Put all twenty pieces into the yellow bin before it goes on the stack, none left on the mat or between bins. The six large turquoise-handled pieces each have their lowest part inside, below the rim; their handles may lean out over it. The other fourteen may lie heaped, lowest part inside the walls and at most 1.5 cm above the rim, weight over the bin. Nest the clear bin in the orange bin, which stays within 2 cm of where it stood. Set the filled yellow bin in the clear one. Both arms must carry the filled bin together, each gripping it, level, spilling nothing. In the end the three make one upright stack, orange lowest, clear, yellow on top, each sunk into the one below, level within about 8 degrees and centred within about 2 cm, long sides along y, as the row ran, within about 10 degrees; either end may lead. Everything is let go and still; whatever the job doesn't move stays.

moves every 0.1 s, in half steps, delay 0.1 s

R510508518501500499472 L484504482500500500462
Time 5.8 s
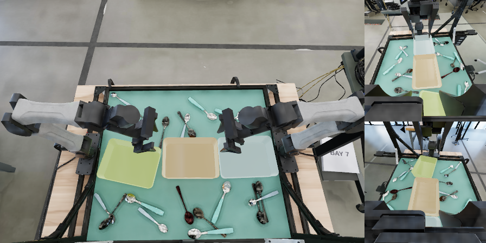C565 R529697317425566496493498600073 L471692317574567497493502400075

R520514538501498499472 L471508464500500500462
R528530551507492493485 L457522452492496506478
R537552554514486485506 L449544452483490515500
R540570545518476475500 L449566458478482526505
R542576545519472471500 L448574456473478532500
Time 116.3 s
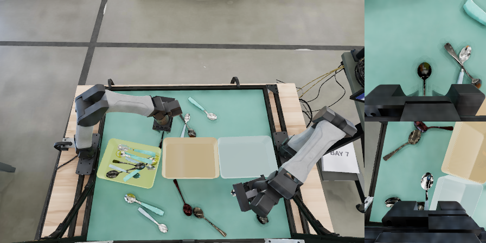C565 R564730282476596512473482595011 L471753351505598521598499482037

R421496508493500502490 L490514496
R422496509493500502490 L491512495
R422496509493502502490 L493506496
R420496510490502502490 L493504496
R418496508490504502490 L493504496
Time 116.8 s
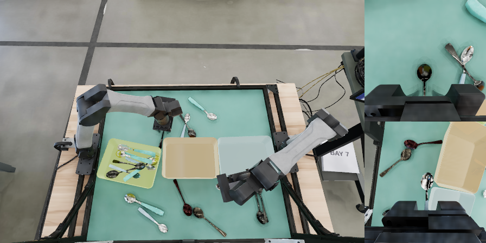C565 R551728286475596508479486597011 L470755351504598520598500482037

R420498510490504502490 L493504496
R420498510489504503490 L493506496
R420500510489504503490 L494506497
R420498510489506506490 L493504496
R418500508489506506490 L494504497
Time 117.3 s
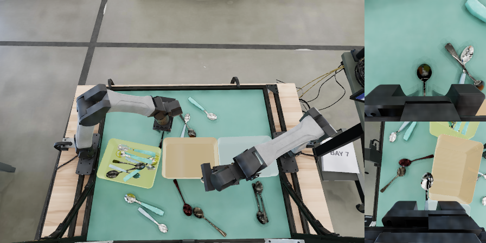C565 R535724290471596502487494599011 L470755351504598520598500482037

R420500510489508506490 L494504497
R417500510489508506490 L494504497
R417502512489508506490 L494504497
R417502512487508507490 L494504497
R417502512488510510490 L496504499
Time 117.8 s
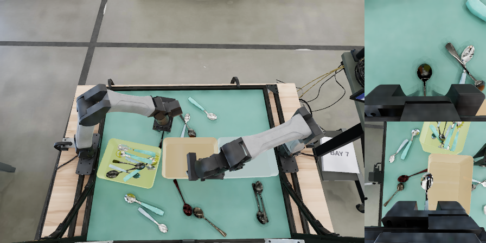C565 R521722292466594498495501600011 L470755351504598520598500482037

R417502512489510512490
R417502512488510513490
R417504512489510514490
R417506515488512516490
R418506514488512516490
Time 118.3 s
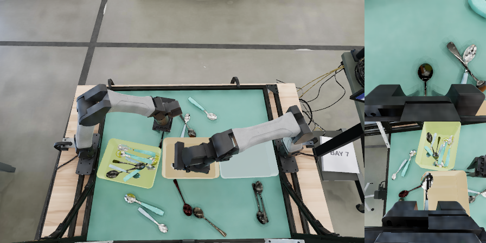C565 R504719296453588493502509600011 L470755351503598520598501482037

R418506514488514516490
R417506515488514519490
R417506515488514519490
R418508517489512517490
R418508517491512516490
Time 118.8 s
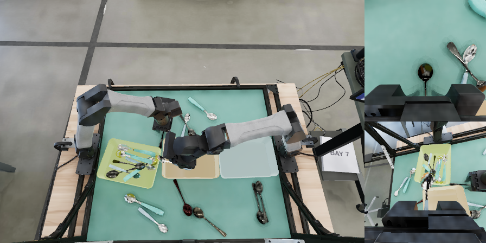C565 R490716299440580491508517598011 L470755351503598520598501482037

R417508518491512516490
R417510518491512516490
R417510518492512517490
R419512519493512513490
R419512519493512510490
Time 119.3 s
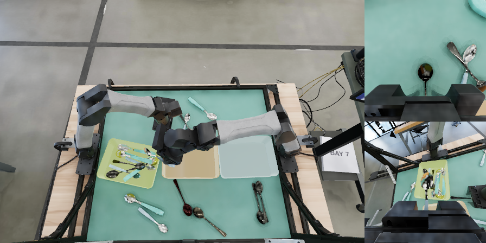C565 R474713303428569492513525596011 L470755351503598520598501482037

R416518522495512509490
R417524524495512509490
R423544524496512507490
R429558523497512506490
R440578520499512504490
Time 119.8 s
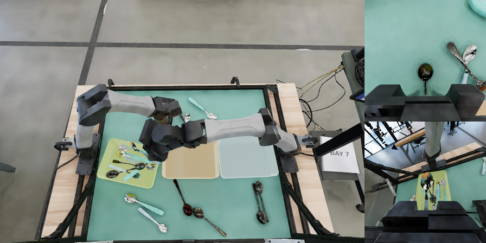C565 R459713306422562494516530594011 L470755351503598520598501482037

R448588517499512504490
R462598517499510501490
R478618518501510496490
R493614519502510489490
R499620518504508479490
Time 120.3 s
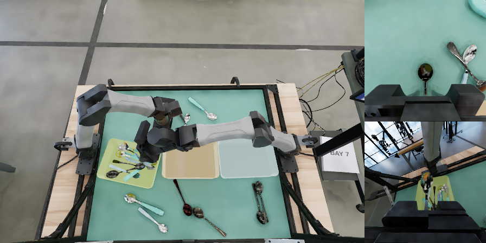C565 R451721307417555495516533593011 L470755351503598520598501482037

R496610516504508476490
R492600514504506476490
R486572515502506486490
R485552516504506490490
R486544515503506491490
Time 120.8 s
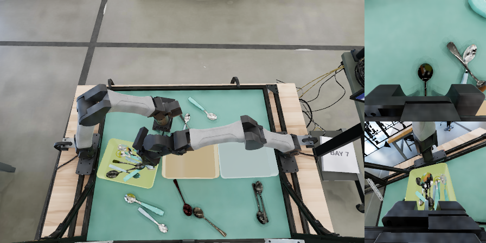C565 R452734307425566496521529593011 L470755351503598520598501482037

R486544515503506491490
R489554514502506489490
R491560516504506487490
R489560514504504490490
R491556516504504490490
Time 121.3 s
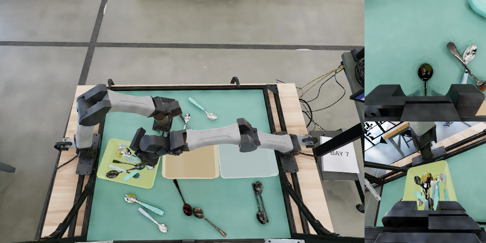C565 R451736307428569497523528593011 L470755351503598520598501482037

R492550514503504491490
R491542516503504494490
R493538513503504497490
R495538511
R496538513503504497490
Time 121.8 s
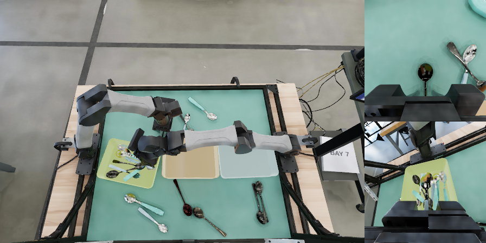C565 R450738307429570497524528593011 L470755351503598520598501482037

R502542513504504493490
R502538513503504494490
R500534508503502494490
R500522506
R499508501
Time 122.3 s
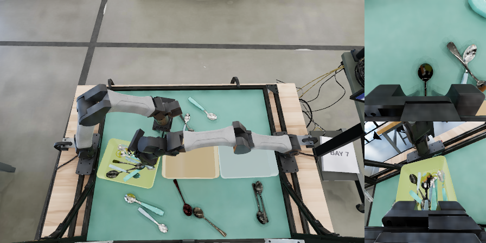C565 R450744309431573499526525593011 L470755351503598520598501482037

R497492500
R496480499
R496482499
R497488497
R500494497
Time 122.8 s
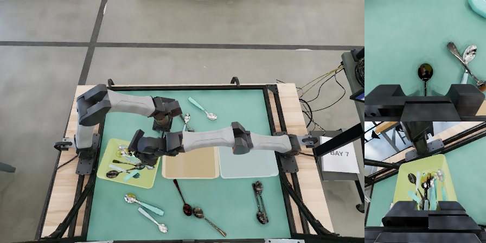C565 R450743309431572499526526593011 L470755351503598520598501482037

R501498499
hold
hold
R500498500499500501540 L500502500500500500463
R499498499499500501540 L500504500500500500463
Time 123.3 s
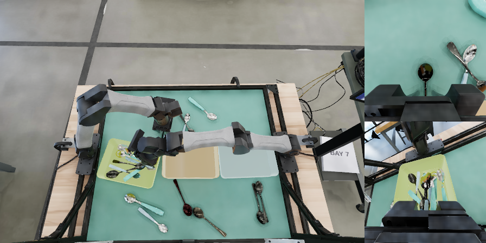C565 R450743309431572499526526593016 L470755351503598520598501482022

R510470495499500507535 L499504499501500501479
R521442495499500510513
R529410492498500514500
R536380485501492517500 L500504497
R546374480503484514500 L500504497
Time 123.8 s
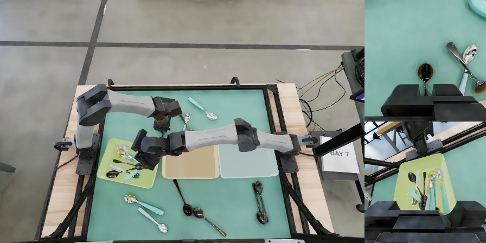C565 R453739309429570499525527593050 L470755351503598520598501482003

R539402482505484510500
R546430477504480507500 L497476509
R559456470506474500500 L498450520
R571470465507468498500 L504428528
R574462460507464501500 L522406540504500490497
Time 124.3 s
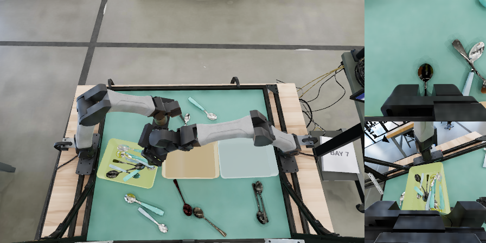C565 R463729309428570496517523596050 L465753351496598517598507482003

R574458457509460503500 L534394548507500484497
R575458455509458505500 L533388547505502483497
R574466457509456505500 L528408535505502483497
R576478457510454501500 L528428523507502481497
R576484457510452501500 L522444512507502484497
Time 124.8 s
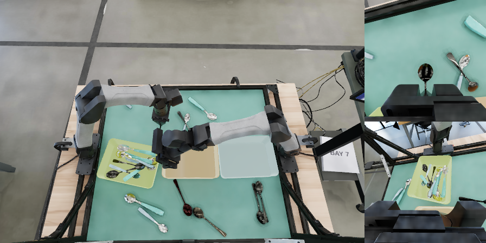C565 R477726305432572485496517598050 L468744357497598518598506483003

R578488458510450501500 L519450509505502486497
R581488458510450501500 L519450509504502487497
R579486459510448501500 L517450508504502487497
R581486461510448501500 L519456509505502486497
R581488461509446503500 L514470508504500490497
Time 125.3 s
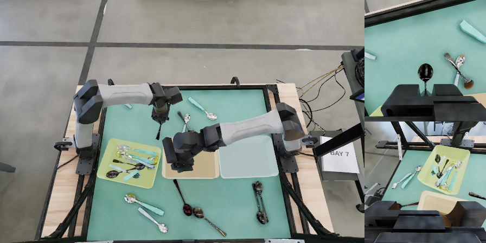C565 R491727300441575472470511595050 L469739357501598519598503482003

R582490462506446503500 L507488504
R584492461506444503500
R584492461504444504500 L497506500
R582492459504444507500 L497506500
R581492461503444508500 L497506500
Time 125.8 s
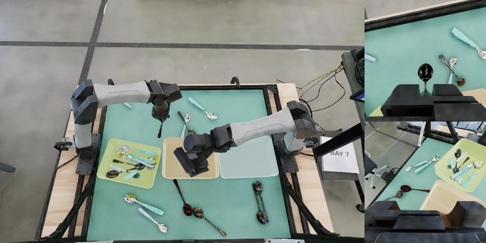C565 R506729296452578460443508582050 L470737358503598520598500482003

R582494462503444508500 L499506499
R584494463502444510500 L499506499
R584496463500446511500 L499506499
R582496465500446511500 L499506499
R582496465498446511500 L499506499
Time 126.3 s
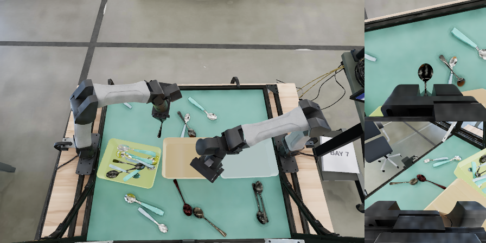C565 R519730292463578450423505564050 L470737358503598520598500482003

R582498465498448511500 L499506499
R582498465496450513500 L499506499
R582498465496450513500 L499506499
R584500466495452511500 L499506499
R582502468495454511500 L499506499
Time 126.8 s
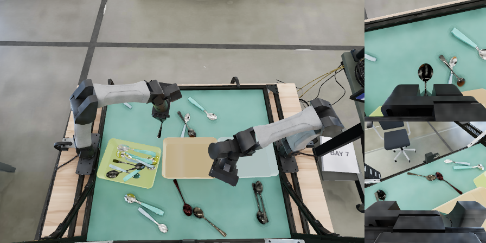C565 R535731288476577440407500537050 L470737358503598520598500482003

R582502468495454511500 L499506499
R582504468493456510500 L499506499
R581506469492458512500 L499504499
R583508471493462510500
R584510472492464509500
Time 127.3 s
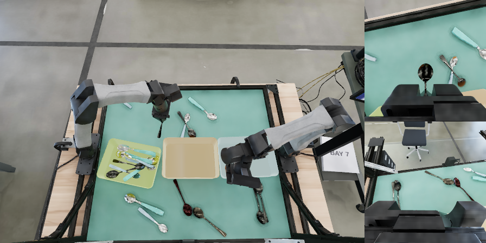C565 R550733283488574434401496513050 L470737358503598520598501482003

R583512473492466509500
R581516475493468507500
R578518472493470507500
R576520472492474509500
R553514481493482504500
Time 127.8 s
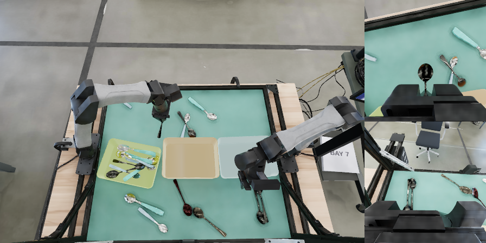C565 R564736279497572431401491495050 L470737358503598520598501482003

R550516484496488502500
R546518486496492502500
R553520487497494500500
R539516493
R531516496
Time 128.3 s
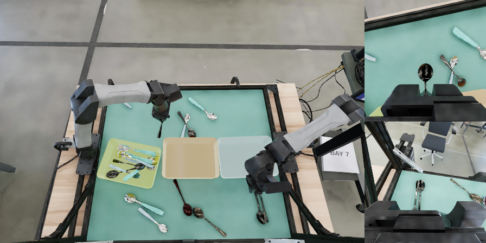C565 R572739276500571429401489489050 L470737358503598520598501482003

R527516498
R530518498
R527518498
R525518499
R525518499
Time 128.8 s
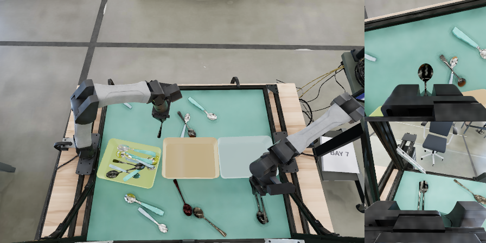C565 R575741275500571429401489489050 L470737358503598520598501482003

R525516499
R521512501
R516510501
R513508501
R511508502
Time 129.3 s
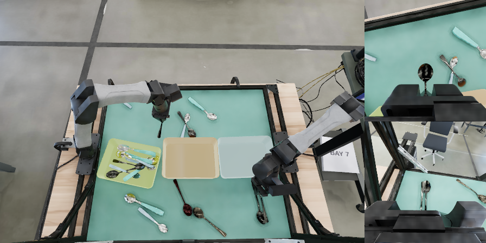C565 R577742275500571429401489490050 L470737358503598520598501482003

R511508502
R511506502
R510504501
R506502500
hold
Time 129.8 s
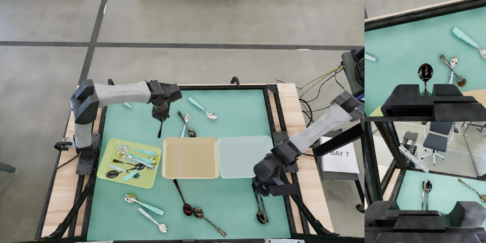C565 R578743275500571430401490490050 L470737358503598520598501482003

hold
hold
hold
R497512489500502497500 L488488483
R494524480503502494500 L478476468
R498536479507502487500 L467466453500508500497
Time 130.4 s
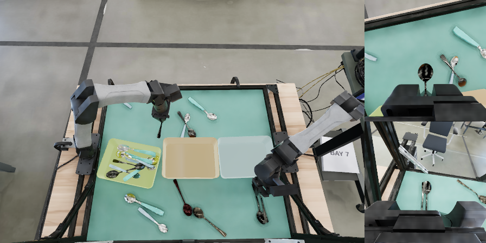C565 R577743273499570428401488490050 L468738357501598519598502482003

R504544481509504484500 L469454443501518496497
R502540480508504486500 L470450441503530491497
R502542480508506488500 L467456442501538493497
R502538486508504488500 L461468442500546494497
R503534491508504488500 L460474440498550496497
